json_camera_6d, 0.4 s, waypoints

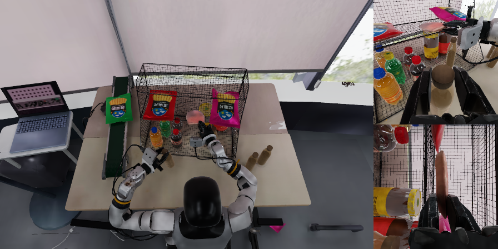R 63 -6 1074, -37 -71 60, -3 -63 -77, 10. L -93 115 971, 62 -54 57, 78 51 -36, 26. Camera 1129, -1 -55 -83
{"right": {"position": [0.063, -0.006, 1.074], "rotation": [-0.927, 0.310, -0.212, -0.034, -0.632, -0.774], "gripper": 0.010}, "left": {"position": [-0.093, 0.115, 0.971], "rotation": [0.095, -0.667, -0.739, 0.778, 0.513, -0.363], "gripper": 0.026}}

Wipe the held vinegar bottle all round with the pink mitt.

{"right": {"position": [0.065, -0.004, 1.092], "rotation": [-0.933, 0.302, -0.195, -0.042, -0.631, -0.775], "gripper": 0.000}, "left": {"position": [-0.093, 0.116, 0.971], "rotation": [0.092, -0.666, -0.740, 0.782, 0.509, -0.361], "gripper": 0.000}}
